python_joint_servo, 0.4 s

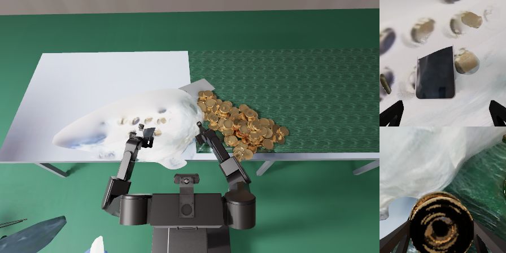R joints -31 11 34 -69 -25 4 67, 527 -84 42, 35 21 -91, 52 -86 0, 72. L joints 14 -31 -10 103 35 1 -68, 469 277 168, 64 -18 -75, -26 -97 1, 99. Camera -116 -24 1392, 47 2 -88, 0 -100 -2
right.servo_j([-0.549, 0.190, 0.590, -1.212, -0.436, 0.072, 1.177])
right.gripper.move(0.072)
left.servo_j([0.243, -0.548, -0.183, 1.803, 0.605, 0.025, -1.179])
left.gripper.move(0.099)

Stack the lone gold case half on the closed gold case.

right.servo_j([-0.561, 0.186, 0.591, -1.208, -0.440, 0.085, 1.173])
right.gripper.move(0.031)
left.gripper.move(0.100)
